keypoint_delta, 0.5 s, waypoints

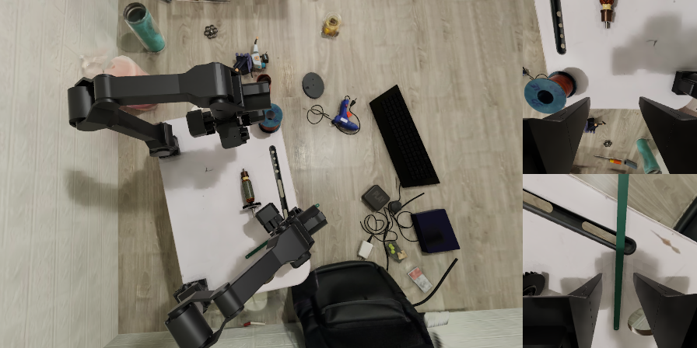R 55 836 -82, -3 100 -2, 60 0 -80, 35. L -90 711 218, -3 100 -1, -97 -3 -24, 56. Camera 872, 0 99 12, 100 0 0

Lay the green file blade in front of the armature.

R500526499504501496497501503 L500500500496500499504500501
